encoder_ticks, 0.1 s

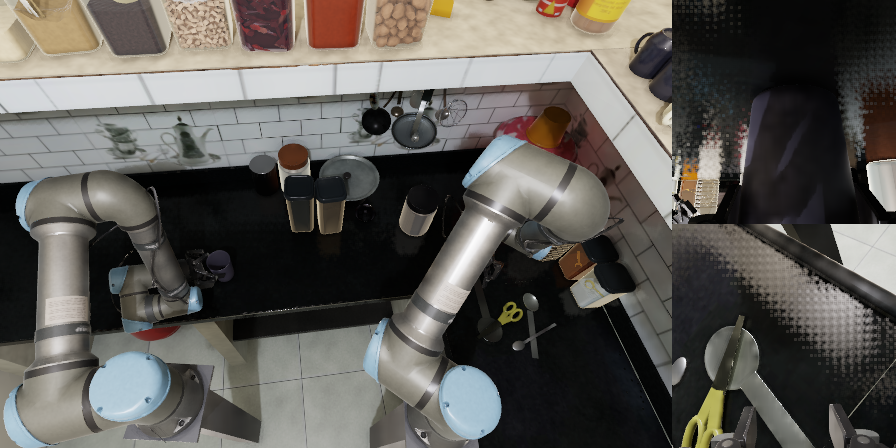R joints 58 -41 103 -124 -110 -167, 420 -530 91, -57 -3 -82, 54 74 -40, 53. L joints 106 -13 122 -221 -150 -116, 441 338 70, 43 -76 -48, 87 50 0, 73. Camera -103 -50 1199, 55 0 -84, 4 -100 3
2702,1584,3220,632,792,152,53,3260,1895,3437,-467,344,728,73

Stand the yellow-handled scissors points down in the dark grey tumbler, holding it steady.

2642,1597,3207,642,834,117,52,3260,1895,3437,-467,344,728,34
